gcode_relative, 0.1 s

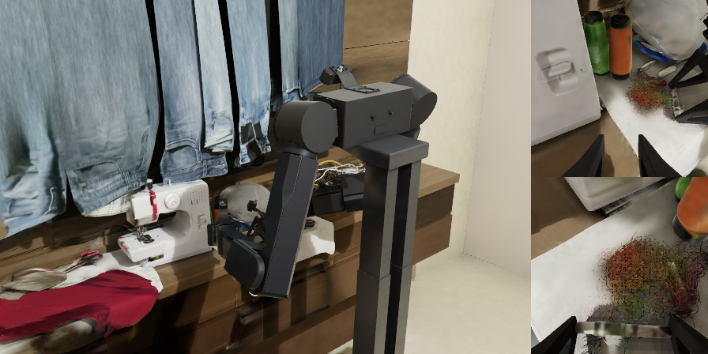R 430 36 20, 46 60 -66, 79 -61 0, 68. L 385 178 108, 78 -49 -38, -53 -84 0, 24. Camera -986 1161 906, 72 -61 -34, -64 -76 0

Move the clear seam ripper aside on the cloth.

T1 G91 G1 X-0.3 Y0.3 Z0.1 A-0.2 B0.2 C0.4 S61.1
T2 G91 G1 X0.0 Y0.0 Z0.0 A0.0 B0.0 C0.0 S25.8
